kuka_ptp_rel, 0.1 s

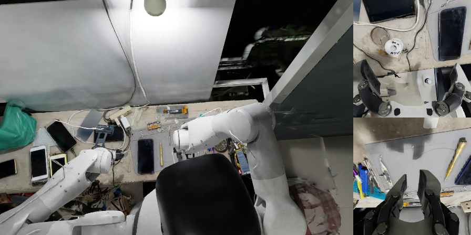R joints -161 100 121 -99 -73 -29 -2, 305 -6 74, 0 5 -100, -2 100 5, 19. L joints 88 -14 -56 -130 18 36 -52, 314 298 152, 34 -5 -94, -14 -99 0, 125. Camera 33 38 1364, 32 -2 -95, -8 -100 -1

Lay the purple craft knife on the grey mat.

R: PTP_REL {A1 0.61, A2 -1.15, A3 -0.77, A4 -1.60, A5 -0.85, A6 1.03, A7 0.37}
R: GRIP(19.3)
L: GRIP(125.9)
